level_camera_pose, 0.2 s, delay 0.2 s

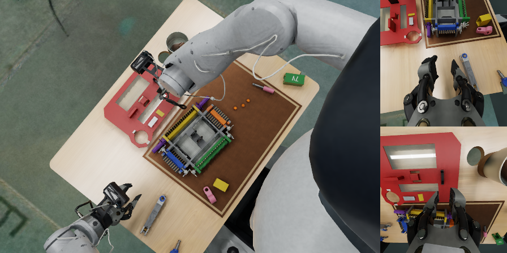R -82 1031 326, -25 95 20, 62 0 79, 25. L -174 1012 -29, 58 57 58, 71 0 -70, 30. Camera 1109, 0 98 17, 100 0 0
R480758331475595520562500579025 L456753243558557558571500430030

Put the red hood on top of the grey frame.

R477758333476595519561500579025
